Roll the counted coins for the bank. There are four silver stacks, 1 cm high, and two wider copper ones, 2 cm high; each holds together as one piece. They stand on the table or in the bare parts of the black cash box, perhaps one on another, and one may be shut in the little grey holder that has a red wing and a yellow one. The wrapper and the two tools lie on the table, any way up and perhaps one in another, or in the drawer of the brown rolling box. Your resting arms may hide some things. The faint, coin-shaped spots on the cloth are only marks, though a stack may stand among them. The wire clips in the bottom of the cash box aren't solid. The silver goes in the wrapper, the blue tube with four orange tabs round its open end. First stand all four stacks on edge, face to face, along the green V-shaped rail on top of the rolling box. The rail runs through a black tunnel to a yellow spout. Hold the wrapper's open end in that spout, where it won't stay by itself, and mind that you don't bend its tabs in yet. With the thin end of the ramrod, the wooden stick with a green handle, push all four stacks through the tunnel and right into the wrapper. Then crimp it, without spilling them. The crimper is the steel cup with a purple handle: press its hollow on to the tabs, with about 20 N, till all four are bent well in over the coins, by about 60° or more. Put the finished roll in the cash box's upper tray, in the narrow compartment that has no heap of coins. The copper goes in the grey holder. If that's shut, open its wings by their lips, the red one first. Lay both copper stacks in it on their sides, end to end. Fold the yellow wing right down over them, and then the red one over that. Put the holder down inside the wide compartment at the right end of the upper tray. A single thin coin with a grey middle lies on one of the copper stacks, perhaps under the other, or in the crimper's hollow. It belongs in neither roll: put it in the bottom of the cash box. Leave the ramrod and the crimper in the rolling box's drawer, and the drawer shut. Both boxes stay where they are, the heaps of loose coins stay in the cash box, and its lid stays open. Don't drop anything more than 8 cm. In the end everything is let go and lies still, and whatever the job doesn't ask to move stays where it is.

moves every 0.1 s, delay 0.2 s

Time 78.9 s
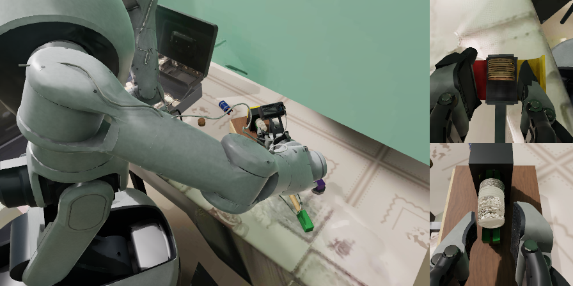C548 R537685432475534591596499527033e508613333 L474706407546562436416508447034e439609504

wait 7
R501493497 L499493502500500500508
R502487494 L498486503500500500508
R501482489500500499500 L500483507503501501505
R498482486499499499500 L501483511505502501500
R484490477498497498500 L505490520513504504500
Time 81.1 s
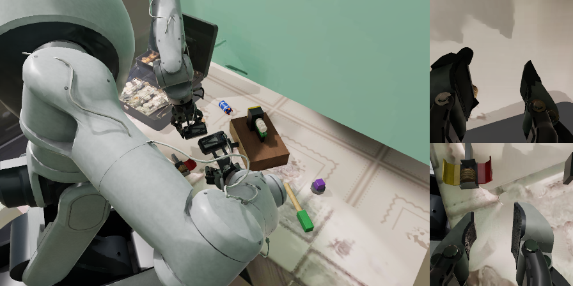C548 R490685387458555573587499550033e494596291 L481701445510599512402512482041e461585493

R482501482498498499500e484497486 L513500532526507508500
R492500492 L513500532525506507500
R498499498 L511500530524506507500
L508500521517504506500
L506501513511503504500
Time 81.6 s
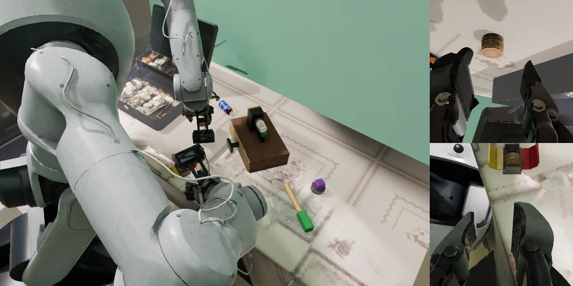C548 R483685381457557570585500552033e488594284 L486700462500585553400502497041e468586479

L503500507505501501500e505497484
Le504495490
L503498501
hold
hold
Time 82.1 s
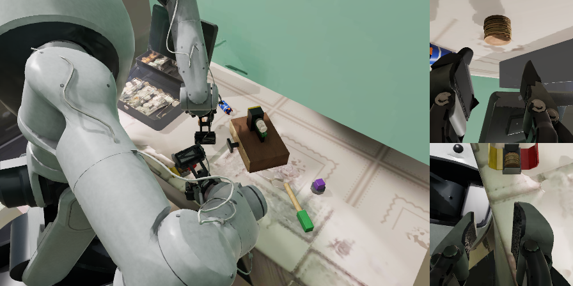C548 R484685381457557570585500552033e488594284 L486700464499581558400500498041e470588472

L501505500
L502511500
L501515500
L500515500e501507487
L500513500e502505487
L501510501
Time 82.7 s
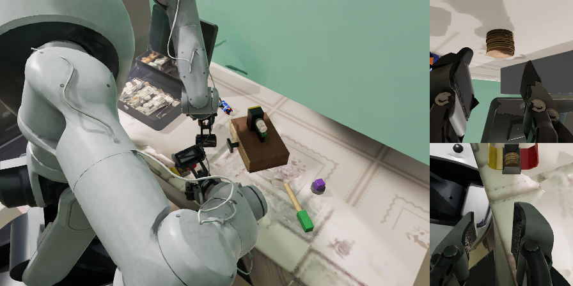C548 R484685381457557570585500552033e488594284 L487706464499581558400500498041e470591470

L501509501
L500508499
L500504499
hold
hold
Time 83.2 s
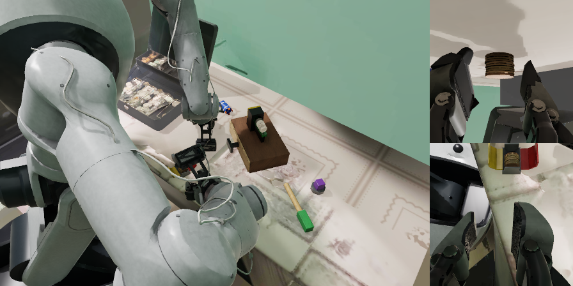C548 R484685381457557570585500552033e488594284 L487710464499581559400501498041e470593467

hold
L501501500500501500468
L501501500500501500468
L500500500500500500480
L500500500500500500484
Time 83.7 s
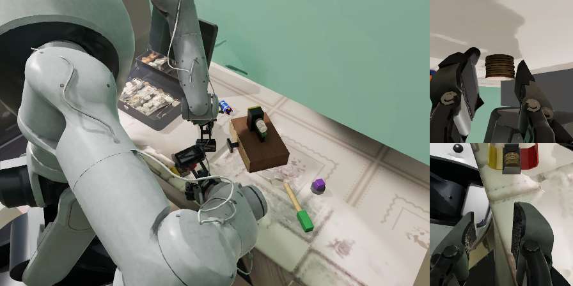C548 R484685381457557570585500552033e488594284 L487710464500581559400501499027e470593467

L500500500500500500484
L500500500500500500484
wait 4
L500492500
L500485500
L499481496497498499490
L498481492493497498490
L495488481484496495490
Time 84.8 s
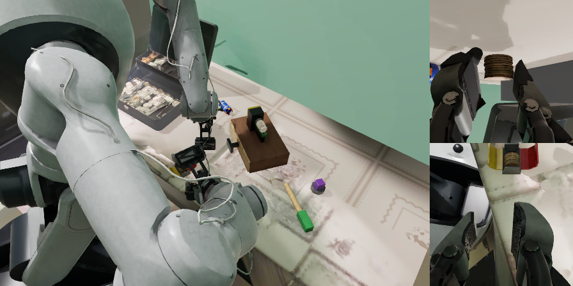C548 R484685381457557570585500552033e488594284 L486705463500583556400501498027e470588472

L492494473477494493490
L489495470474493493490
L489495469473492493490
L488496468472492493490
L488496468472492492490
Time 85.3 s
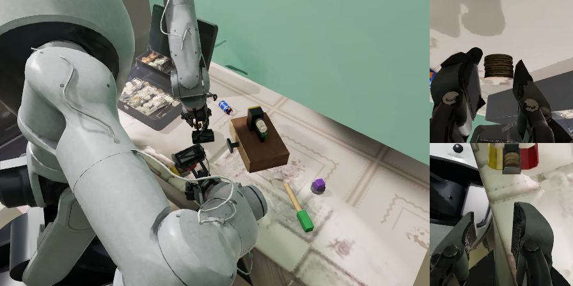C548 R484685381457557570585500552033e488594284 L482702448507598516402510483027e463583488

L487496468472492492490e466514543
L486497468472492493490e463520540
L485498468472491493490
L486497468472491493490
L485498468472492494490
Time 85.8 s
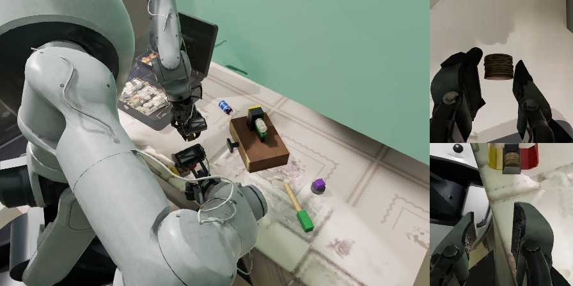C548 R484685381457557570585500552033e488594284 L477700430524591467407512464026e448589506

L485499470472492494490
L486500473474492494490e464534510
L488500475476492494490e467536504
L492504483484494496490
L495510491492496498490
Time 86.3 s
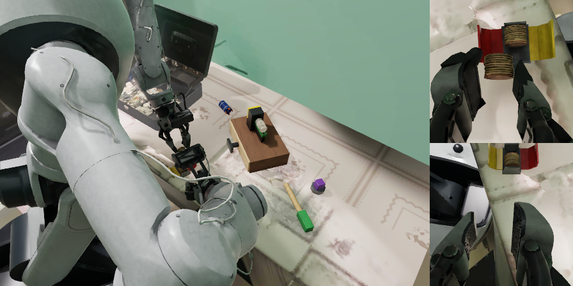C548 R484685381457557570585500552033e488594284 L472698415540564435413503450026e435600512

L500506496496498499490
L499502498
hold
hold
hold
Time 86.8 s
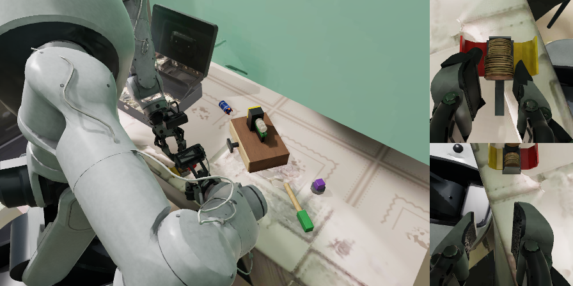C548 R484685381457557570585500552033e488594284 L470701413543559431415500447026e431607511

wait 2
L502501500
L502503499
L501504499
L501504498
L502503497
L501502497
L501502497
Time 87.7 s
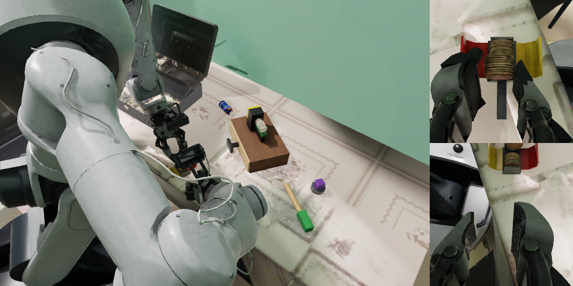C548 R484685381457557570585500552033e488594284 L471703412543559431415500447026e431608510

L501503498
L501504498
L500505499
L500504500
L500504500
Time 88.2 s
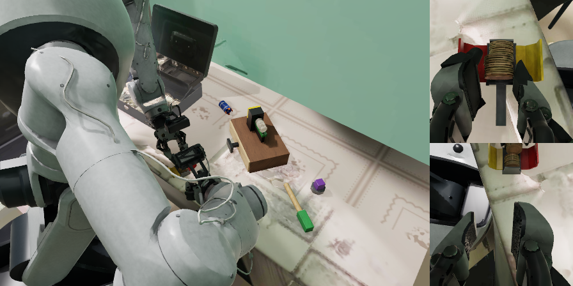C548 R484685381457557570585500552033e488594284 L472704412543559431415500447026e432609509

L500504499
L500503499
hold
hold
hold
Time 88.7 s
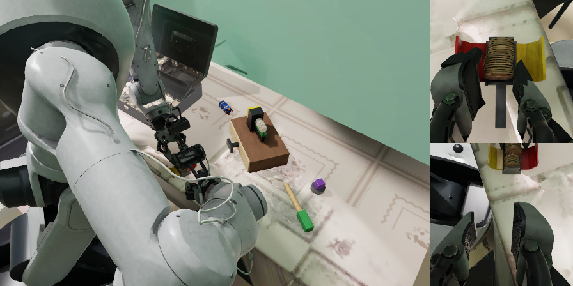C548 R484685381457557570585500552033e488594284 L472706411543559431415500447026e432610508

hold
L500501500500500500514
L500501500500500500508
L500500500501500500505
hold
hold
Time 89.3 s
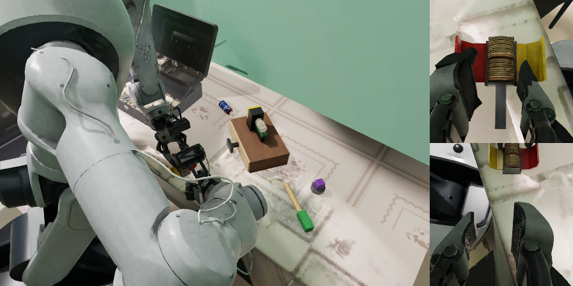C548 R484685381457557570585500552033e488594284 L472706412543559432415500447034e432610508

hold
hold
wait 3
R493503506500500500490 L498493502
R487505511500500500490 L497486504
R470509522500500501494 L496485509501500501500
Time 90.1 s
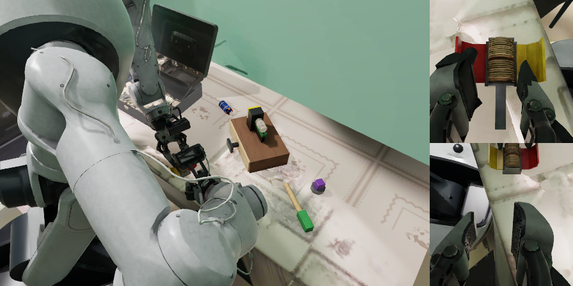C548 R484686381458558570585499552030e488595285 L471705411543559432415500447034e432609509

R458514531 L494486511502500501500
R448515536 L492494513504500502500
R447516537 L491502514505500503500
R454513531 L495503509503500502500
R461509525e501526517 L499501503
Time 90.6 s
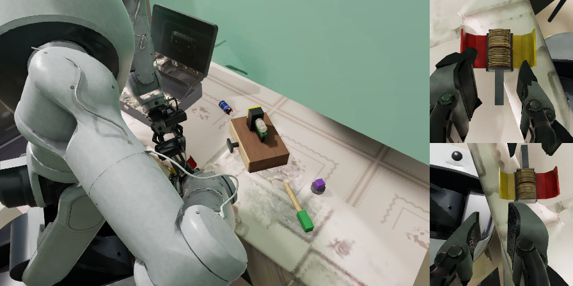C548 R464693397459558570586499551024e492603292 L468700417541564435415501447034e430604513

R472507519e498521512
R478505516 Le495502501
R488503508 Le495502501
R496501503
hold
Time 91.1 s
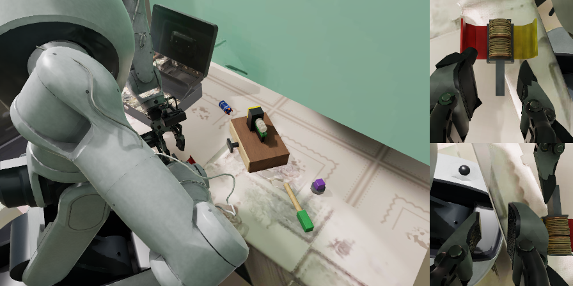C548 R453696405457557570585500552024e493611298 L468701417541564435415501447034e429604513

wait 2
L499507501
L499514501
L499516500
L500514499
L500511499
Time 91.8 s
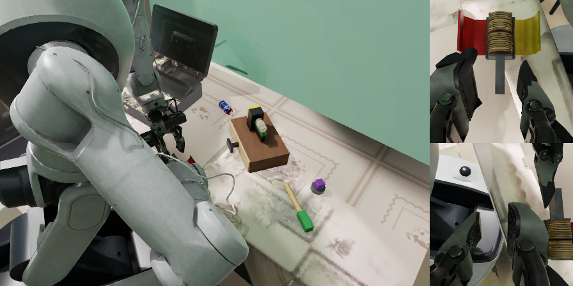C548 R453696405457557570585500552024e493612299 L467705418540565435415500447034e429606513

L500510500
L500506500
L501502499
hold
hold
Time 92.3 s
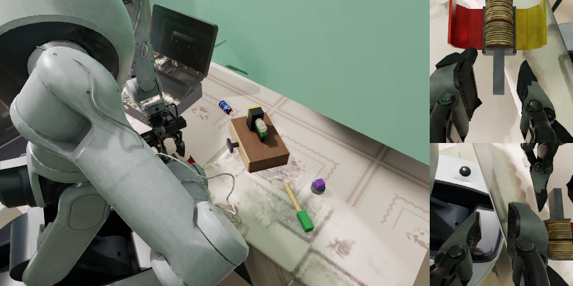C548 R453696405457557570585500552024e493612299 L467709418540565435415500447034e430608511

hold
L500500500500500500465
L500500500500500500465
L500500500500500500479
L500500500500500500490
